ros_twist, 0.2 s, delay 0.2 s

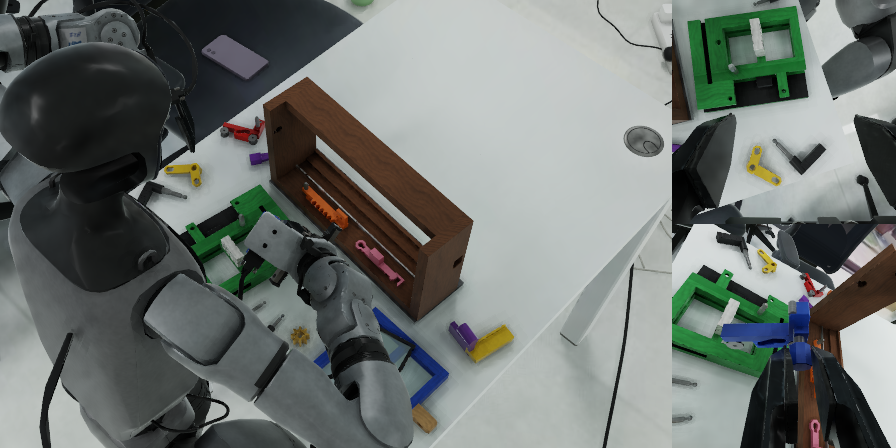R 211 -19 137, 28 84 -46, 85 2 53, 13. L 175 183 148, -18 -55 -82, -95 33 -1, 79. Camera -168 -475 1054, 40 38 -84, 69 -72 0

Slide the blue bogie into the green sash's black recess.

right_twist: {linear: {x: -0.017, y: 0.046, z: 0.020}, angular: {x: -0.20, y: -0.46, z: 0.45}}
right_gripper: {position: 0.000}
left_twist: {linear: {x: 0.000, y: 0.000, z: 0.000}, angular: {x: 0.00, y: 0.00, z: 0.00}}
left_gripper: {position: 0.079}
